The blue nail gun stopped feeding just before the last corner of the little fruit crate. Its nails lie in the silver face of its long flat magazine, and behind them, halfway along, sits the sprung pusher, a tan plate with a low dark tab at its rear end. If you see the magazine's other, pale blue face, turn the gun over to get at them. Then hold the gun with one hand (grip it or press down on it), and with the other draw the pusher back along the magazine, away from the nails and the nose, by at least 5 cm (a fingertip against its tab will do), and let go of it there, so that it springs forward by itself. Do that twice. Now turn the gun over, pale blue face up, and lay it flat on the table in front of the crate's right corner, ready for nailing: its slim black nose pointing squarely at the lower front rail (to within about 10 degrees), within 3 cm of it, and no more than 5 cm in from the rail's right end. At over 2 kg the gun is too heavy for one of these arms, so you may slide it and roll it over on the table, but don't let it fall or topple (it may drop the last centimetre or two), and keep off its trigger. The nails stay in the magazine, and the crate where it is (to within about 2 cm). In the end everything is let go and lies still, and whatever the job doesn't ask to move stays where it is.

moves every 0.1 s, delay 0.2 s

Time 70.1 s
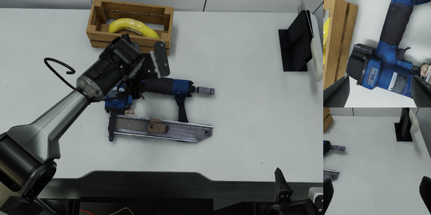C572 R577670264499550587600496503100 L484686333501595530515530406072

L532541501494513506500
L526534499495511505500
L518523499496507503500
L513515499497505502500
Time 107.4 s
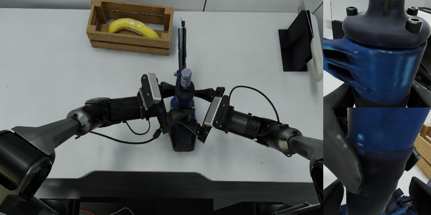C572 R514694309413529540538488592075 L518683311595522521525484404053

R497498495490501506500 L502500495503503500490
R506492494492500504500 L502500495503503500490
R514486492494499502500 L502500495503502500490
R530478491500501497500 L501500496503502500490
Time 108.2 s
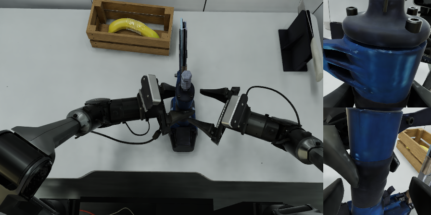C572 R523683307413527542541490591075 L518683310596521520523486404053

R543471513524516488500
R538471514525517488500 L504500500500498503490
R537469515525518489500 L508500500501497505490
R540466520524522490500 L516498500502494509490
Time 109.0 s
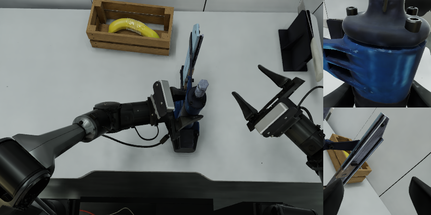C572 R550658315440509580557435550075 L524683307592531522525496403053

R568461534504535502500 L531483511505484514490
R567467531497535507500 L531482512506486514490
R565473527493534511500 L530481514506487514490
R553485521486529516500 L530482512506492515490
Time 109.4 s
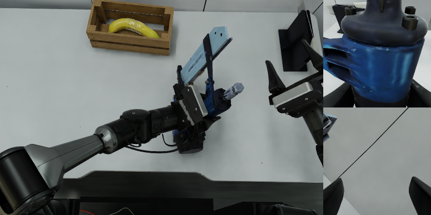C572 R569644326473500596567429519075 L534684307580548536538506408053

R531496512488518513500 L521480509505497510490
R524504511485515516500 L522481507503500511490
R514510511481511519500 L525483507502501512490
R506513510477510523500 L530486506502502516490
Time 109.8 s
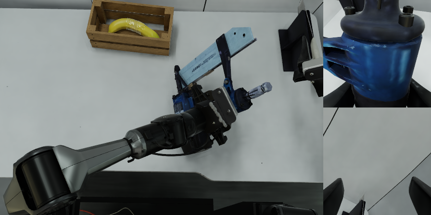C572 R585636332502506600580439502075 L542686308566562543544516411053

R490516506475504526500 L532491505503504517490
R477518502474499526500 L531495505504505517490
R461516498474493526500 L528499504504506516490
R452514494474489525500 L525504504504506516490
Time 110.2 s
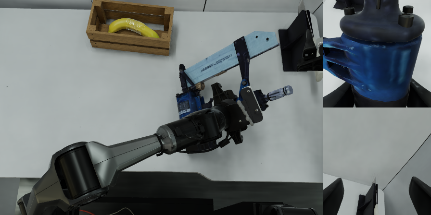C572 R586638334508528596592461504075 L552691309551576541538523410053

R449511490476487522500 L514508504503506516490
R450508488479486519500 L504511504503507516490
R457505487483487515500 L489515505502507516490
R463503488486488512500 L478518507503508517490
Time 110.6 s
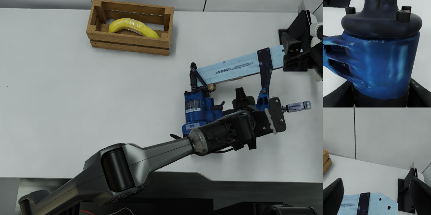C572 R572639332487550586597491520075 L561699306539584538522532408053

R473502491490491508500 L464518510503507516490
R480503493492493505500 L457511511503506512490
R488504496494496503500 L455498515502503505490
R493504498496498502500 L460483520503500498490
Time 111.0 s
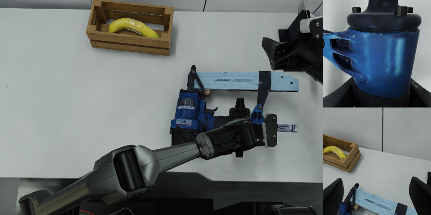C572 R561639329471556577595506532075 L554715302522592533497534406051

R496504499497499501500 L472474522504498494490
R497504499497499500500 L480475522504497493490
R497504499497499500500 L493481519503497494490
R497504499497499500500 L503487517502497494490
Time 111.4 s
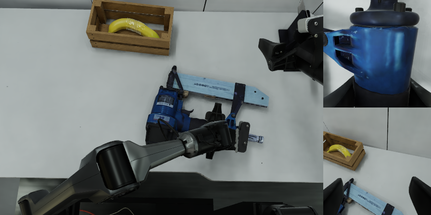C572 R559639328468557576594508533075 L538723302513595530485532406051

R498504500 L509487516502496493490
R499503500 L512487516502496493490
L512482516502494492490
L512478517502493491490
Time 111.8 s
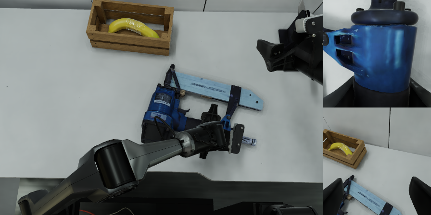C572 R558639328467559574594509534075 L535727303511595530479531407051

L512479517502494491490
L512478516502494491490
L511478516502494491490
L512479516502494491490
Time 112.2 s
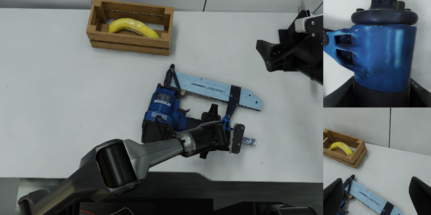C572 R558639328467559574594509534075 L535727303510595530479531407051

L512478516502494491490
L511480514502495491490
L509481510502497492490
L509482507502499494490
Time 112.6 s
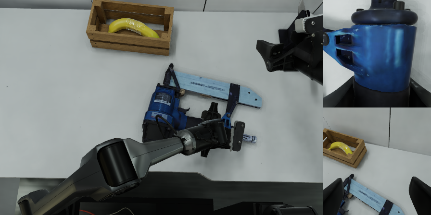C572 R558640328468559574594509534075 L536727304510595530483531407051

L508484505502500495490
L507486503502501496490
L507488501502502497490
L506490500502502498490
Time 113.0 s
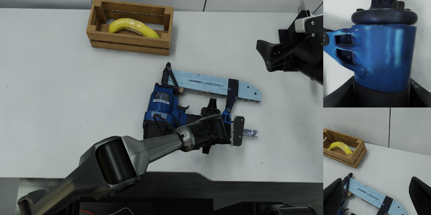C572 R558640328468559574594509534075 L536725306512595530488531406051

L506492499502503498490
L506494499502503499490
L505495500502502499490
L504497499
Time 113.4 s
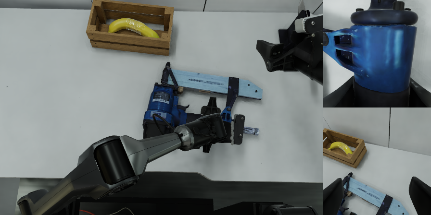C572 R558640328468559574594509534075 L536724307513594530489532406051

L504497499
L504498499
L503499500
L503499500
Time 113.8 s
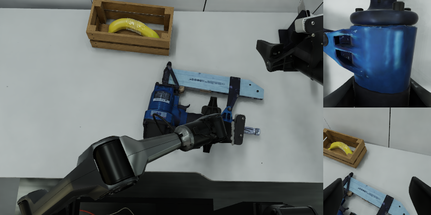C572 R558640328468559574594509534075 L537723307514594531488532406051

L502499500
L502499500
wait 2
L495500502
L490500504
L484501508
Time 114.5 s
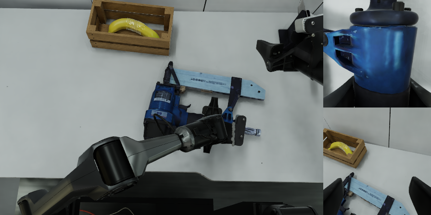C572 R558640328468559574594509534075 L537723307514594531487533407051

L479503513499498501490
L475504517499497502490
L470506520499497503490
L467509518499498505490
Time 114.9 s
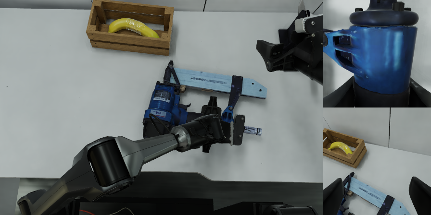C572 R558640328468559574594509534075 L537721307519593532489534407051

L465512515498498507490
L467514510498498508490
L469516506497498508490
L475518502497498508490
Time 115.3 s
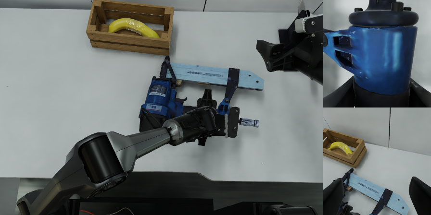C572 R558640328468559574594509534075 L534719312522592533490536407051

L479520499497499508490
L483522497497499508490
L487524494497500508490
L486523495496500508490
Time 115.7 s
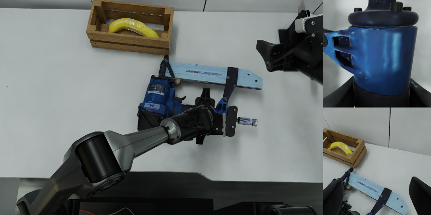C572 R558640328468559574594509534075 L533718312522592534490537408051

L485521497496499507490
L485519498496498506490
L485518498496497506490
L485518498496497506490
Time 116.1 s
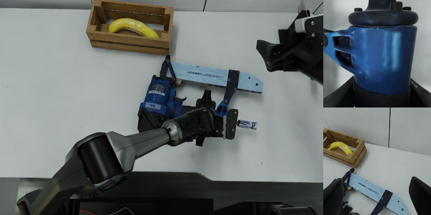C572 R558640328468559574594509534075 L533720312521592534487537408051

L485518498496497506490
L485517499496497506490
L486516499496497505490
L486514499497497505490
L487511499497496504490
L488508499497496503490
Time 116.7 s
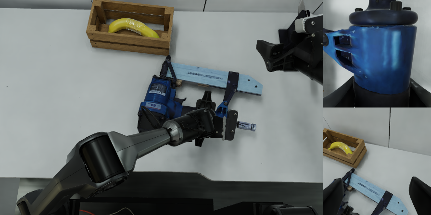C572 R558640328468559574594509534075 L533721311520592533484536408051

L489507499497496503490
L490507499498496502490
L492506498498497502490
L493505498498497502490
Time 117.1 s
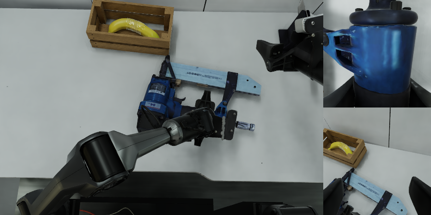C572 R558640328468559574594509534075 L532722312519592533484536408051

L496503497498497501490
L497503497498497501490
L497503497498497501490
L499501498499499500526
L501500499500500500526
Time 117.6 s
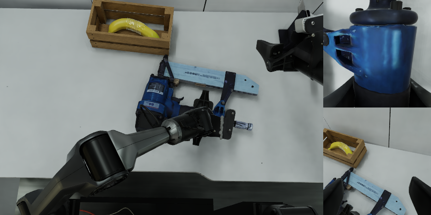C572 R558640328468559574594509534075 L531723312518593533484536408051

L502500500500501500521
L509501498501505499500
L510492490502507499500
L509482485502508499500
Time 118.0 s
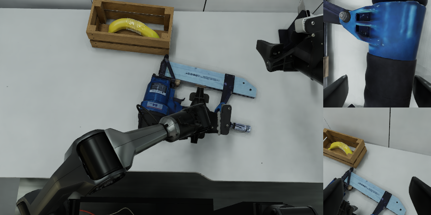C572 R558640328468559574594509534075 L528722314515593533490534407075

L506467479502508499500
L505457476501508499500
L503461473501508500500
L503468473500508500500
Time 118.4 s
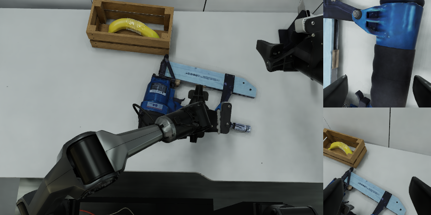C572 R558640328468559574594509534075 L526713313515593534491536407076

L505479476500509501500
L507488479500509501500
L509498484500509501500
L511503487500509501500
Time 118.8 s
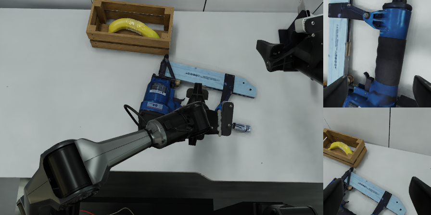C572 R558640328468559574594509534075 L524699308516592535492536407076

L512506488500509501500
L513507489500509500500
L514507490500508500500
L514506490501508500500
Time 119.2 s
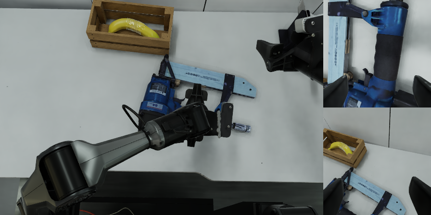C572 R558640328468559574594509534075 L523698307515593534491536407076

L512506492501507499500
L510505496501505499500
L505504499
L501504499
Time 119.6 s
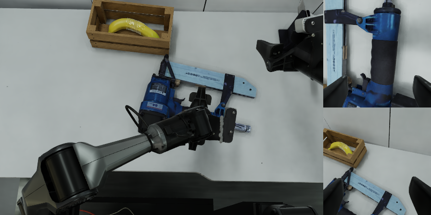C572 R558640328468559574594509534075 L525698305517593534486536408076

L500502499
hold
hold
hold
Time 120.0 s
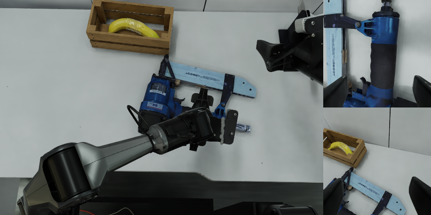C572 R558640328468559574594509534075 L526699305518592534485536408076

hold
hold
hold
hold
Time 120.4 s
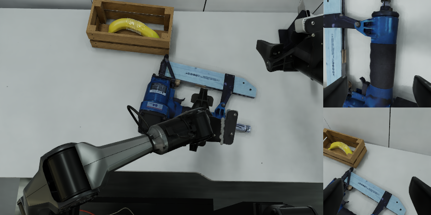C572 R558640328468559574594509534075 L526699304518593533485536408076

hold
hold
hold
hold
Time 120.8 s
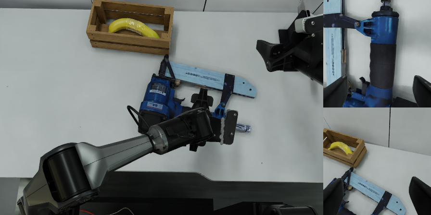C572 R558640328468559574594509534075 L526699304518593533485536408076

hold
hold
hold
hold
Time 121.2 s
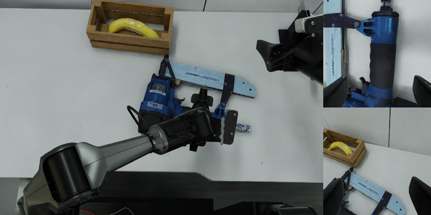C572 R558640328468559574594509534075 L526699304518593533485536408076

done
